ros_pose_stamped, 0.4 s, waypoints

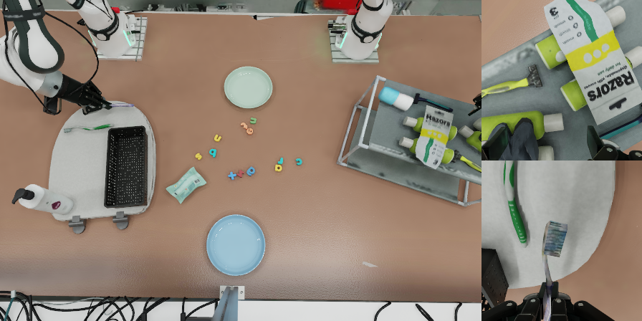R 353 -461 109, -7 52 -85, -99 -15 -1, 10. L 514 718 293, 4 -7 -100, -77 -64 1, 89. Camera 882 21 1035, -33 0 -95, 0 100 1
right_pose: {position: {x: 0.3534, y: -0.4608, z: 0.1085}, orientation: {x: -0.731, y: 0.625, z: 0.204, w: 0.183}}
right_gripper: {position: 0.0098}
left_pose: {position: {x: 0.5144, y: 0.7184, z: 0.2933}, orientation: {x: 0.905, y: -0.423, z: 0.032, w: 0.021}}
left_gripper: {position: 0.0890}

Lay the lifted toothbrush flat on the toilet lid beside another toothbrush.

right_pose: {position: {x: 0.3319, y: -0.4987, z: 0.0963}, orientation: {x: -0.745, y: 0.609, z: 0.211, w: 0.173}}
right_gripper: {position: 0.0004}
left_pose: {position: {x: 0.5233, y: 0.7729, z: 0.2937}, orientation: {x: 0.914, y: -0.405, z: 0.006, w: 0.003}}
